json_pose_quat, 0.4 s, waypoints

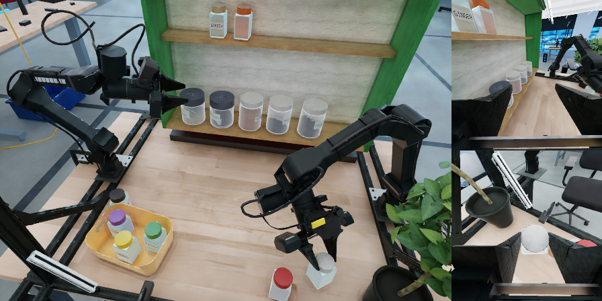R -256 -218 113, -61 -43 -66, -55 83 -4, 43. L 52 189 335, 36 -91 -18, -93 -37 -1, 74. Camera -593 -34 717, 74 11 -66, 16 -99 1
{"right": {"position": [-0.256, -0.218, 0.113], "rotation": [0.388, 0.255, -0.875, 0.135], "gripper": 0.043}, "left": {"position": [0.052, 0.189, 0.335], "rotation": [0.357, 0.635, -0.436, 0.529], "gripper": 0.074}}

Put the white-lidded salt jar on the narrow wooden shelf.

{"right": {"position": [-0.209, -0.152, 0.135], "rotation": [0.438, 0.020, -0.896, 0.064], "gripper": 0.026}}
